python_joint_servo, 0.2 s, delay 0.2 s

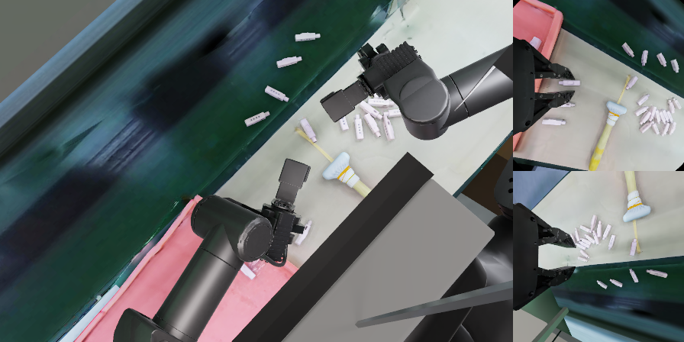R joints -49 -78 83 -137 32 80 67, 364 -421 154, 23 -36 -90, 94 -15 31, 49. L joints -52 16 -81 -98 84 70 37, 301 -95 35, 13 -31 -94, -92 -40 0, 28. Camera 160 135 1331, 18 -19 -96, -73 -69 0
right.servo_j([-0.864, -1.357, 1.448, -2.389, 0.561, 1.402, 1.163])
right.gripper.move(0.049)
left.servo_j([-0.908, 0.273, -1.418, -1.719, 1.459, 1.216, 0.643])
left.gripper.move(0.028)

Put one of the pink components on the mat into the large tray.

right.gripper.move(0.050)
left.servo_j([-0.920, 0.287, -1.389, -1.791, 1.635, 1.241, 0.817])
left.gripper.move(0.042)
